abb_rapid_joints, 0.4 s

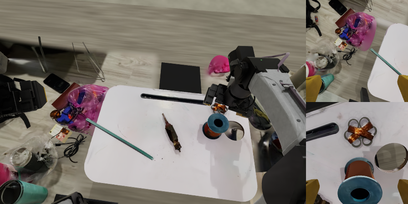R joints 5 111 92 -68 3 21, 380 -200 112, 7 -3 -100, -26 -96 1, 93. L joints 32 76 97 -84 7 11, 240 356 312, 44 15 -89, 33 -94 1, 94. Camera 90 15 696, 43 5 -90, 12 -99 0
T_ROB_R: MoveAbsJ [5.4,111.1,92.5,-68.1,2.5,20.6], vmax, fine, tool0;
T_ROB_R: g_MoveTo 93.0;
T_ROB_L: MoveAbsJ [31.9,76.0,96.9,-84.5,6.5,11.2], vmax, fine, tool0;
T_ROB_L: g_MoveTo 94.0;

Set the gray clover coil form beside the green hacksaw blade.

T_ROB_R: MoveAbsJ [1.8,125.4,106.7,-72.2,0.2,39.6], vmax, fine, tool0;
T_ROB_R: g_MoveTo 94.0;
